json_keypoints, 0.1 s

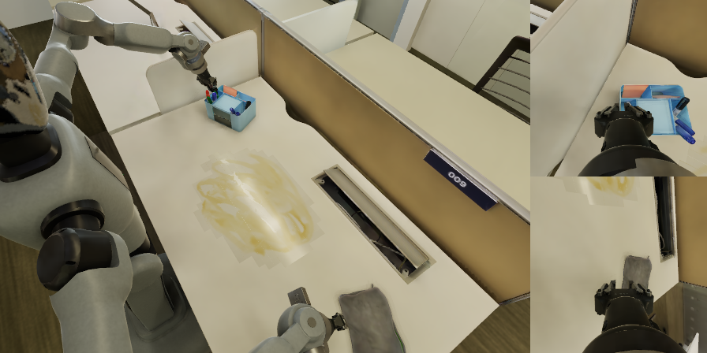R 418 -540 50, 49 -12 -87, 84 -22 50, 34. L 581 516 93, 34 11 -93, 43 -90 4, 15. Camera 165 -551 976, 32 49 -81, 84 -54 0
{"right": {"points": [360.1, -525.7, 154.1, 395.8, -534.1, 36.7, 440.9, -545.9, 63.6]}, "left": {"points": [540.9, 502.5, 204.8, 588.6, 500.6, 93.3, 573.8, 531.9, 91.9]}}

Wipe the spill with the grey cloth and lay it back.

{"right": {"points": [360.2, -525.7, 154.1, 396.0, -534.2, 36.9, 440.7, -545.8, 63.5]}, "left": {"points": [537.9, 503.1, 199.5, 584.0, 501.8, 87.3, 569.1, 533.8, 86.4]}}
